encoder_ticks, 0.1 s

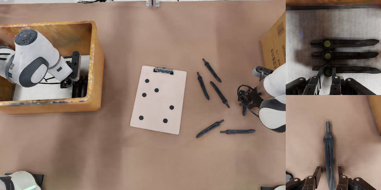R joints 1 12 12 -154 -9 166 41, 390 -427 15, -1 0 -100, -35 -94 0, 38. L joints -9 21 -7 -136 8 157 64, 482 376 29, 0 -1 -100, -100 -5 0, 20. Camera 134 -24 853, 33 7 -94, 4 -100 -6
2058,2188,2179,292,1948,3941,2519,38,1941,2286,1963,501,2139,3833,2773,20

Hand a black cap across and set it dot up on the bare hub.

2060,2188,2178,292,1946,3941,2522,38,1938,2288,1964,505,2141,3825,2770,0
